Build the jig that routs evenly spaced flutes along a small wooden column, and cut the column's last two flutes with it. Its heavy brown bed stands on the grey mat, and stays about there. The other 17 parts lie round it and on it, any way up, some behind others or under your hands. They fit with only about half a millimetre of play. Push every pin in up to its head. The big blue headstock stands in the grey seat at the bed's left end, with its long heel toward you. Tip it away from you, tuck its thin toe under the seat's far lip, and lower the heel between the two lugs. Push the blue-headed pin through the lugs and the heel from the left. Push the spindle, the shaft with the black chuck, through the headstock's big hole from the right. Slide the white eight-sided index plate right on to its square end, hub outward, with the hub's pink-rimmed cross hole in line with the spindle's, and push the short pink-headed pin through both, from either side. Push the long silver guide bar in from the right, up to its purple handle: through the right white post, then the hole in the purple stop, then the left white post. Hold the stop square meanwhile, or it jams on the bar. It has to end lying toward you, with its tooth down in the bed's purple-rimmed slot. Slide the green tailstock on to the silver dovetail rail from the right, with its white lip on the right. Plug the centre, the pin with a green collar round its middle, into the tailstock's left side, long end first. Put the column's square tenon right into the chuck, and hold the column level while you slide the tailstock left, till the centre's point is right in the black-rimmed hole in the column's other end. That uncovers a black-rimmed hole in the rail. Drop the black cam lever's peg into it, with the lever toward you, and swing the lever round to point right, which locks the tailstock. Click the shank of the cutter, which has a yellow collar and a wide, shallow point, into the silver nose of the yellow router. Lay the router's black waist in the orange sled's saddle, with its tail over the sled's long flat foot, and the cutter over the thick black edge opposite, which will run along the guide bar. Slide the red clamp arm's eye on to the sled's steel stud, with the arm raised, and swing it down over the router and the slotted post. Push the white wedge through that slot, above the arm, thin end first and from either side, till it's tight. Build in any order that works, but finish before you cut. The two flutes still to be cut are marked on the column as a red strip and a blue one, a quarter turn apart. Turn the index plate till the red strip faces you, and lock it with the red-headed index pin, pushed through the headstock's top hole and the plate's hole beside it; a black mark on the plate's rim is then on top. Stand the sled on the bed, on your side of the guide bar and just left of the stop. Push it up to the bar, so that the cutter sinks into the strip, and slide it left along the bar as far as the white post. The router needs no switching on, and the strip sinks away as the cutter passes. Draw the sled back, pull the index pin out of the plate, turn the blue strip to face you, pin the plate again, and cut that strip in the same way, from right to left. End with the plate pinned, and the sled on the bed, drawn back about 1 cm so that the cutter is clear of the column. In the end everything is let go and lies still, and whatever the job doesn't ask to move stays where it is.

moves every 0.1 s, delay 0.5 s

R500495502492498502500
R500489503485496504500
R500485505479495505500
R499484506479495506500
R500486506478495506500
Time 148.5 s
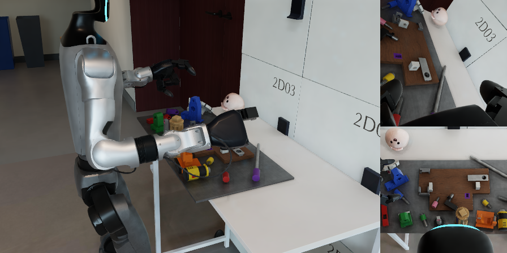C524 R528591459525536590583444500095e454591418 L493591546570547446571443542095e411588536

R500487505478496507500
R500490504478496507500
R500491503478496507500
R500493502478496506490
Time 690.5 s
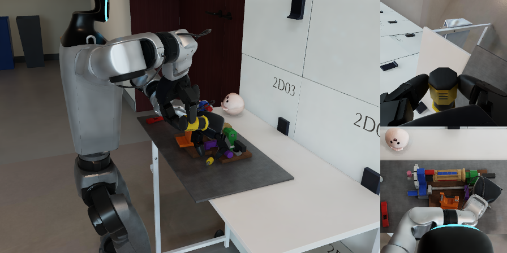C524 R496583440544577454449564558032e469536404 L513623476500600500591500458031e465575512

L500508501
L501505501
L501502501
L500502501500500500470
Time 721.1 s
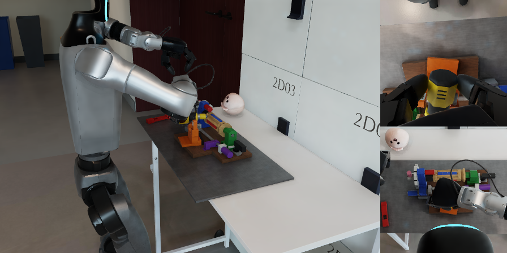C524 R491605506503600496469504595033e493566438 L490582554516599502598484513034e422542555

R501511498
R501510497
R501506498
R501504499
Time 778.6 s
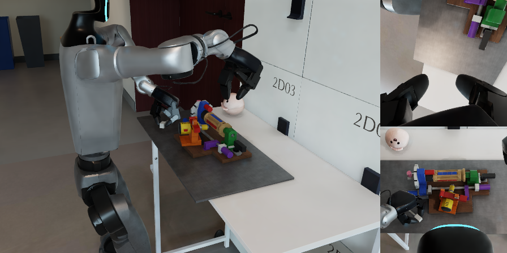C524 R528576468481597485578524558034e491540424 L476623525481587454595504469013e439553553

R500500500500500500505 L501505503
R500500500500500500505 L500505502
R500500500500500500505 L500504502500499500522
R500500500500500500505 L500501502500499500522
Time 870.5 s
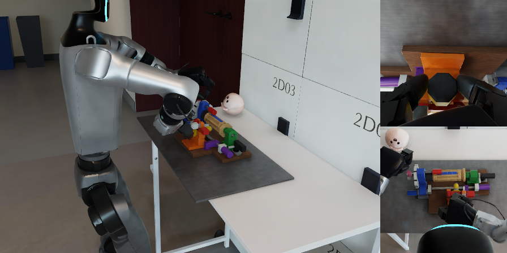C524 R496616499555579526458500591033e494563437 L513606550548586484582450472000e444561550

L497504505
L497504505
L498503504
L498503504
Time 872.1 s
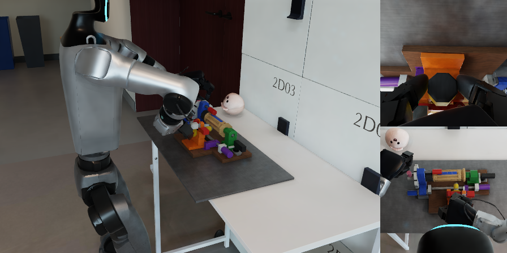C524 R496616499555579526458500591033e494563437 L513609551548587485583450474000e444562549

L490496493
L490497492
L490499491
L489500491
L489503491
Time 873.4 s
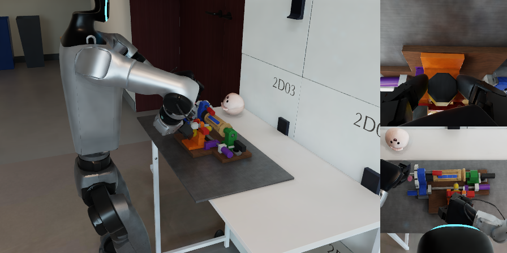C524 R496616499555579526458500591033e494563437 L504608548548587486583450475000e437559553

L498503494
L499502495
L499502495
L499502495
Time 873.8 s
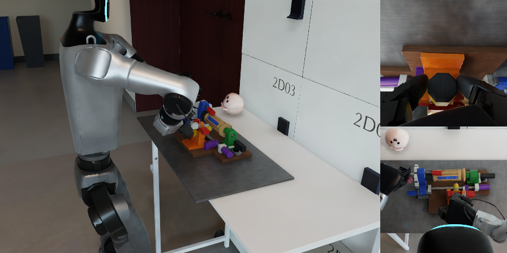C524 R496616499555579526458500591033e494563437 L502610547548586486583450475000e436559553

L499502495
L499502495
L499501496
L500501496
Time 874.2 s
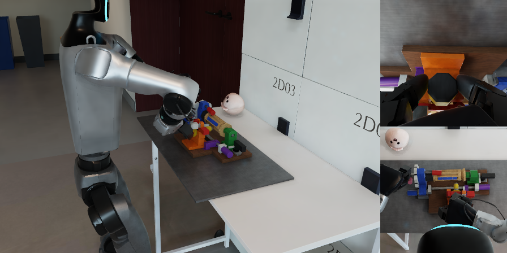C524 R496616499555579526458500591033e494563437 L501610547549586487583450475000e436560553

L500501496
L500501497
L500501497
L500501497
L500501497
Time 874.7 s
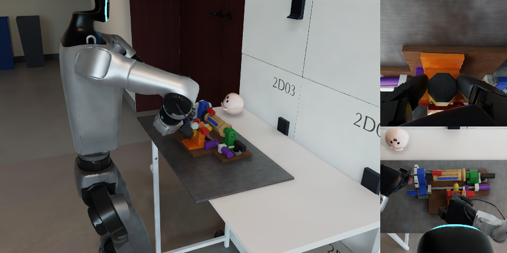C524 R496616499555579526458500591033e494563437 L501610547549586487583450475000e436560553

L500501497
L500501497
L500501498
L500501498
L500501498
L500501498
L500501498
L499502498
L499504497
L499505497
L498506498
L498507498
L498507498
L499506498
L499504498
L499503499
L499503499
L499503499
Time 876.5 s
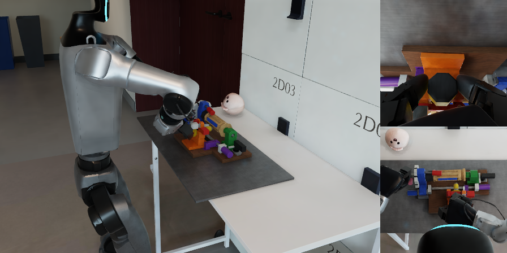C524 R496616499555579526458500591033e494563437 L501611547549586487582449475000e436560553

L499503499
L500502499
L500502499
L500502499
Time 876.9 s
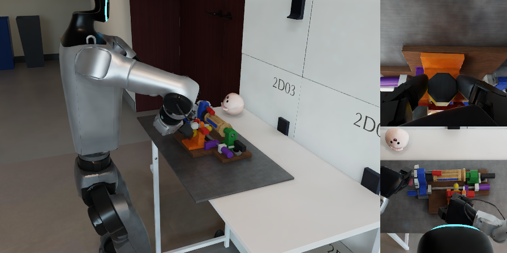C524 R496616499555579526458500591033e494563437 L501612547549586486582449475000e436561553

hold
hold
hold
hold
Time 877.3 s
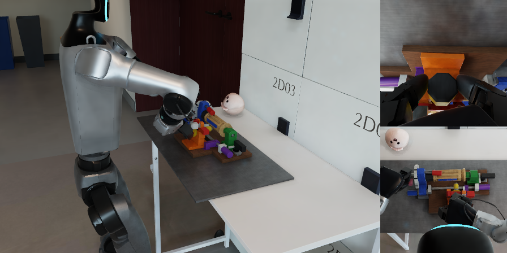C524 R496616499555579526458500591033e494563437 L501612547549586486583450475000e436561553

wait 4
L500502499
L500503499
L500504499
L500505499
L500504499
L500503499
L500502499
L500502499
L500502499
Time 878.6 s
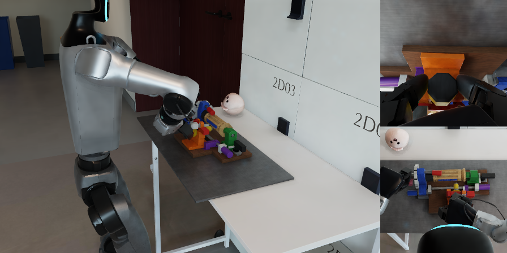C524 R496616499555579526458500591033e494563437 L501613547549586486582449475000e436561553

L500502499
L500502499
L500502499
L500502499
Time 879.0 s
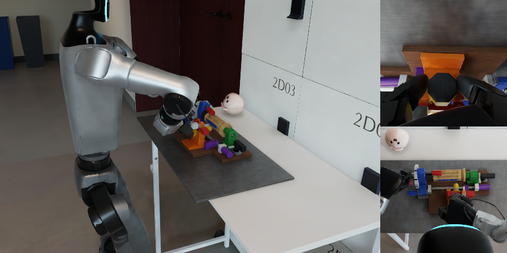C524 R496616499555579526458500591033e494563437 L500613547549586486582449475000e436562553

L500502499
hold
hold
hold
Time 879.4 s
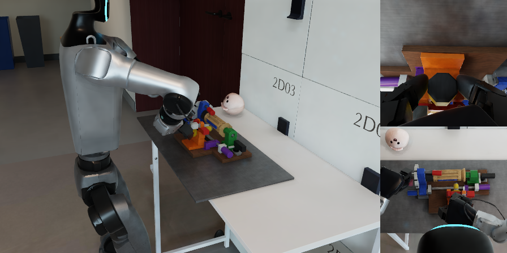C524 R496616499555579526458500591033e494563437 L500613546548586486583450475000e436561553

L499495502
L497489505
L499477503499498501514
L503465508500494501507
L510458504499486503511
L515457495496481506510
L517467489494478508517
L516477491494477509515
L516488492495477510521
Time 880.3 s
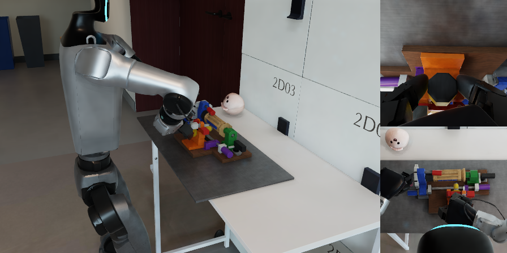C524 R496616499555579526458500591033e494563437 L499611544544588481584452473001e435559554

L517491492496477509518
L517493493496477509523
L516494495496476509518
L517497495496476509514
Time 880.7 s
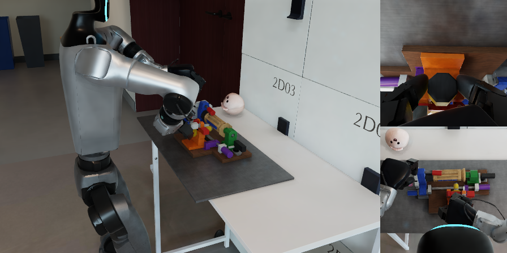C524 R496616499555579526458500591033e494563437 L503599538539590482591459490008e436552554

L517500498497476508510
L513498505499482505508
L510500510501485503506
L508503510502488502505
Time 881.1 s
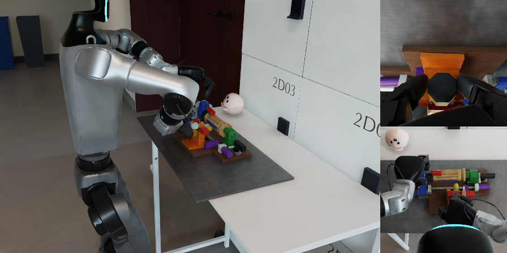C524 R496616499555579526458500591033e494563437 L508599529529594480596473513024e446554550

L509504507502490501505
L506502511502492500505
L505501512503494499505
L505501512503495498500
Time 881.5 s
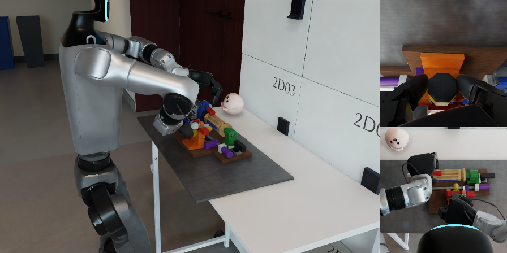C524 R496616499555579526458500591033e494563437 L513602524522595478593486533031e456559542

L505502510504496498500
L505502511504496498500
L505502511505497498500
L505501512505497498500
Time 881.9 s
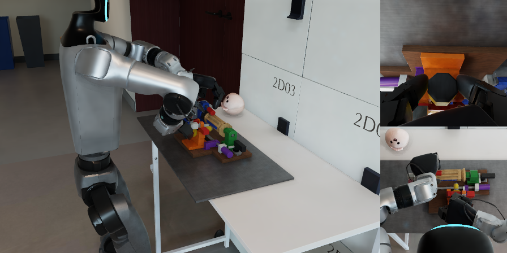C524 R496616499555579526458500591033e494563437 L514605522520595478592490538032e458561540

L504499512505497498500
L502497513504496499500
L501497512504496499500
L501497512504497499500
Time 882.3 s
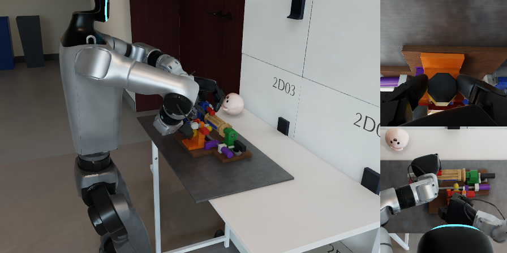C524 R496616499555579526458500591033e494563437 L515607521520595477592490539032e459563539

L501497512503496499500
L501497512503496499500
L501497511503497499500
L501497508503498499500
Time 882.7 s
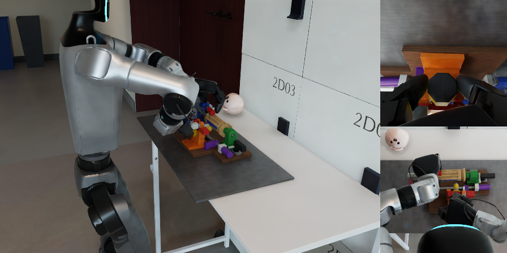C524 R496616499555579526458500591033e494563437 L516608521521595478592489539032e459563538

L502497504
L502497501
L502497500
L501498499
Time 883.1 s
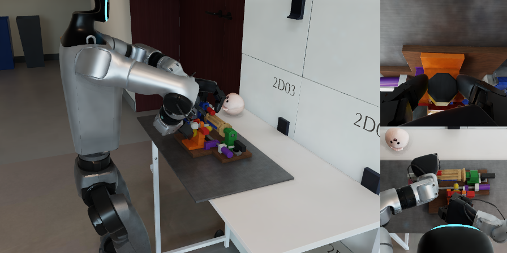C524 R496616499555579526458500591033e494563437 L516608523522596480590488541032e459563538

L501498499
hold
hold
hold
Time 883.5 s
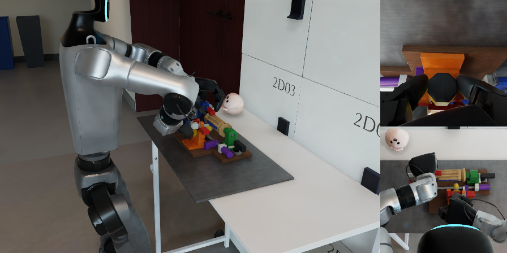C524 R496616499555579526458500591033e494563437 L516608525522596482590487542032e459563538

hold
L500500499499500500466
L500500500499500500466
L500500500499500500476
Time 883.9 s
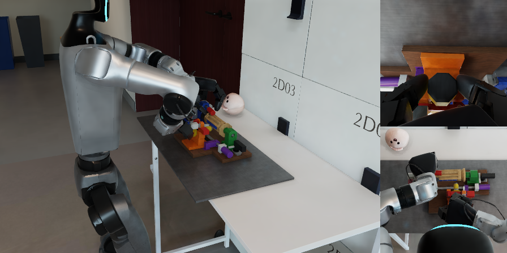C524 R496616499555579526458500591033e494563437 L516607524523596482590486541032e459563538

L500501500500500501487
L500501500500500500487
L500501501500500500487
L500501502501498500490
L500501503501495501490
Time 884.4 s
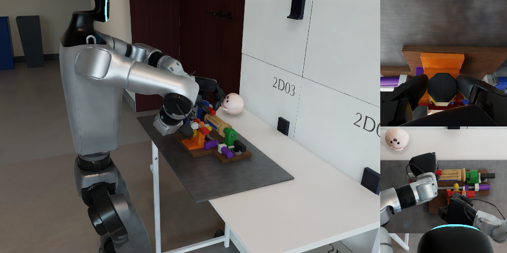C524 R496616499555579526458500591033e494563437 L516607524523596482590486541016e459563538

L499500505499497500490
L498499505496499499490
L497500503496504499490
L496501501498506500490
L496503501502505501490
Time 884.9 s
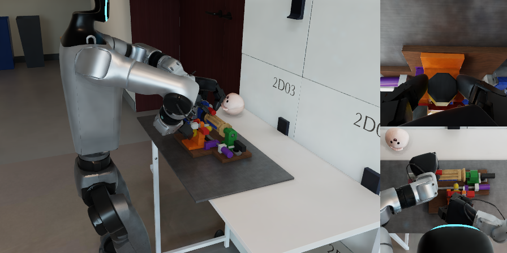C524 R496616499555579526458500591033e494563437 L516607524523596482590486542016e459563539

L497503501505503502490
L498503501505500502490
L499502502505496503490
L499501504501494501490
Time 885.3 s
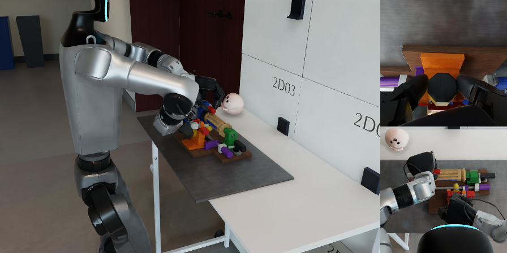C524 R496616499555579526458500591033e494563437 L516607526524595479590487542016e458563540

L499500505497494500490
L498500504496498499490
L496501504498502500490
L496502503
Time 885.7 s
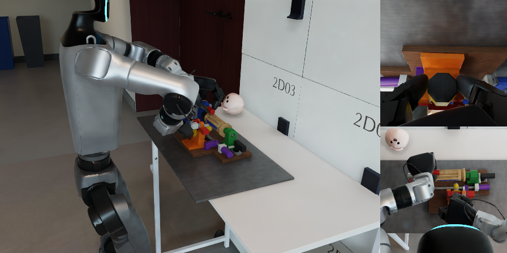C524 R496616499555579526458500591033e494563437 L515607526522596482591486539016e458562540

L497503502
L498502501
L499502500
L499502500
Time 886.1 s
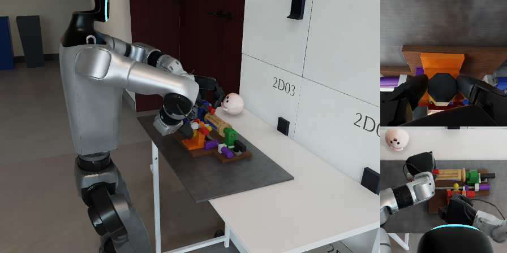C524 R496616499555579526458500591033e494563437 L515607527524595482589486543016e458563540

L499502500
L499502500
hold
hold
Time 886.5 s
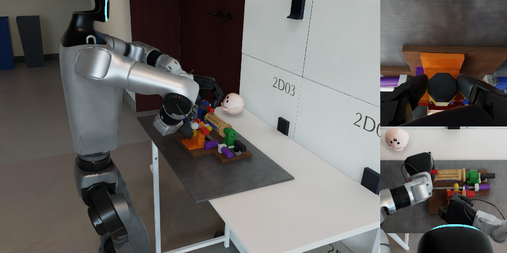C524 R496616499555579526458500591033e494563437 L515607528523595481590486541016e457562541

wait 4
L499501501501497501490
L500501501501494501490
L499500502498496500490
L498499503494499498490
L497499502495505499490
L496500501498507500490
L497502501503506501490
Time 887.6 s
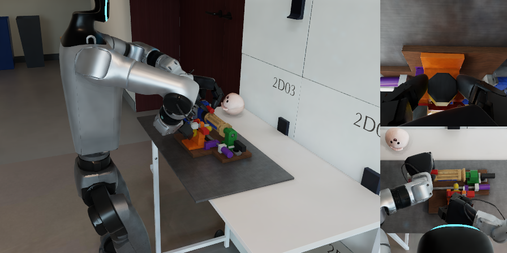C524 R496616499555579526458500591033e494563437 L515607527523596482590486542016e457562541

L497503501507504503490
L498502503505499502490
L498501505501495501490
L499501504499495500490
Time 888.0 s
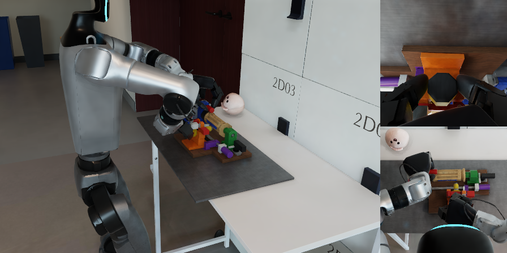C524 R496616499555579526458500591033e494563437 L515607528524594478590487542016e456562542

L499501503499496501490
L499501502
L498501502
L498501502
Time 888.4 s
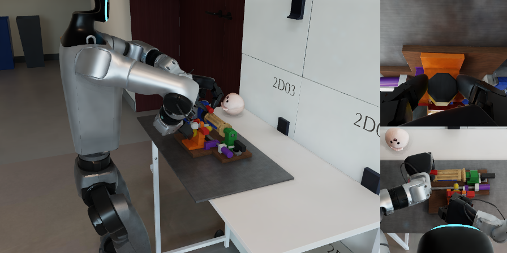C524 R496616499555579526458500591033e494563437 L514607528523596481591486538016e456562542

L498501502
L499501502
L499501502
L499501502
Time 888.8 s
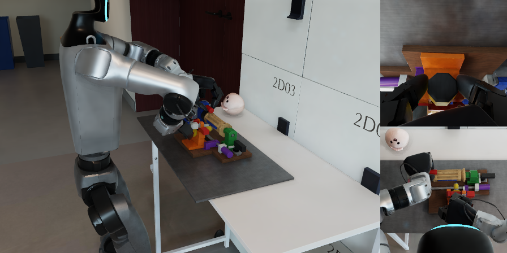C524 R496616499555579526458500591033e494563437 L514607528523595481591486540016e456562542

L499501501
hold
hold
hold
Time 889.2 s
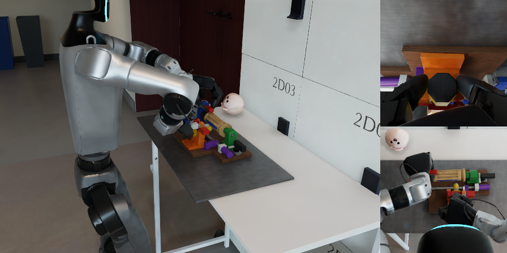C524 R496616499555579526458500591033e494563437 L514607528523595481590486541016e456562541

hold
L499501502501498500490
L500501503501495501490
L499500503498496500490
L499499503495499498490
L497499503496504498490
L497500502499508499490
L497502501504507501490
L498503499507506503490
L500503500507500503490
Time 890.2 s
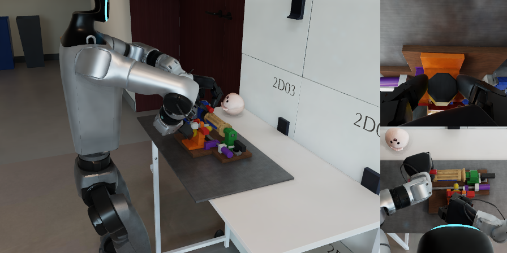C524 R496616499555579526458500591033e494563437 L514607529524595481589487544016e456563541

L500503502506495503490
L500501502501496501490
L498500503496498499490
L498500502496500499490
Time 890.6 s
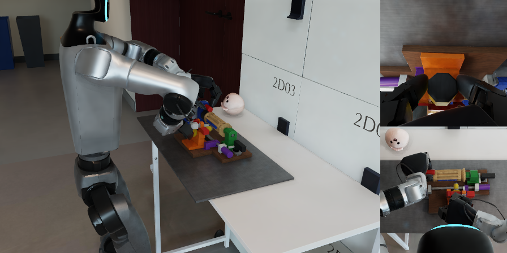C524 R496616499555579526458500591033e494563437 L514607530524595479591486539016e454562543

L499501501
L499502501
hold
hold
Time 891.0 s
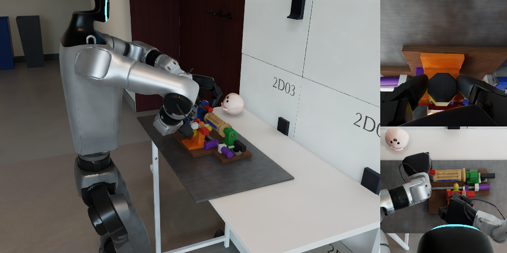C524 R496616499555579526458500591033e494563437 L514607530523596484590486540016e456562542

hold
L500501501500498501490
L500501502501496501490
L499500503499497500490
L499499503496499498490
L498500503497503499490
L497500502499505500490
L498501501503503501490
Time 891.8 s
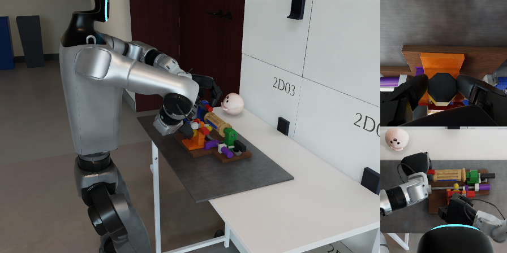C524 R496616499555579526458500591033e494563437 L514607530523595481590486541016e455562543

L499501501504500501490
L499501502504498501523
L499501501502499501523
L499501502501499501518
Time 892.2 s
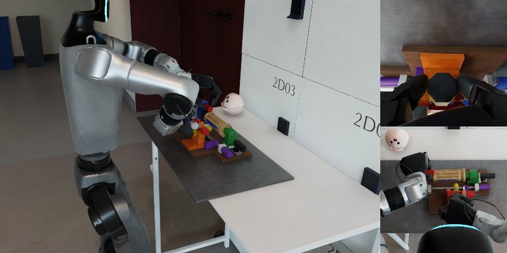C524 R496616499555579526458500591033e494563437 L513607530524594478590487542016e454562543

L502498497500501499513
L503497497500501499509
L503496497500501498507
L503496498500501498506
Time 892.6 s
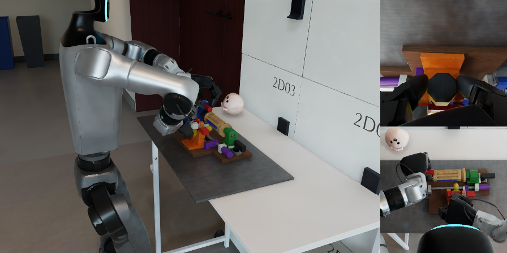C524 R496616499555579526458500591033e494563437 L512608532522596482590487542022e454562544

L503496498500501498505
L503496498500501498505
L503496498500501498505
L503497499
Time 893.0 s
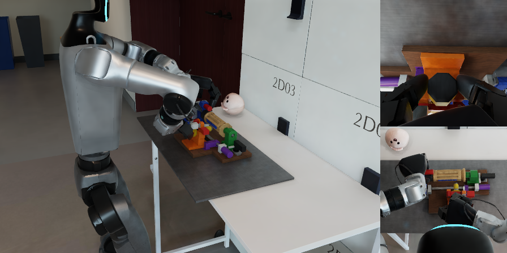C524 R496616499555579526458500591033e494563437 L512608532521596481590488542029e454562543

L502497499
L502497499
L502498500
L501498500
hold
